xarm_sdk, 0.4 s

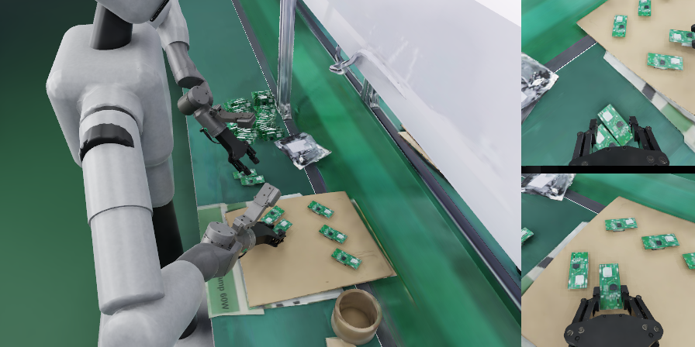R 308 -114 42, 64 51 -58, 62 -79 0, 31. L 288 129 62, 57 -41 -71, -60 -80 -2, 48. Camera 131 -784 869, 15 73 -67, 98 -20 0
right.set_servo_cartesian([308.1, -114.2, 42.4, 179.8, -54.8, 38.4])
right.set_gripper_position(362)
left.set_servo_cartesian([288.5, 129.1, 62.1, -178.4, -44.3, -37.7])
left.set_gripper_position(559)

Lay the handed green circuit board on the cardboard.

right.set_servo_cartesian([308.2, -114.2, 42.4, 179.8, -54.9, 38.4])
right.set_gripper_position(236)
left.set_servo_cartesian([296.8, 129.3, 55.5, -179.7, -45.2, -19.3])
left.set_gripper_position(562)
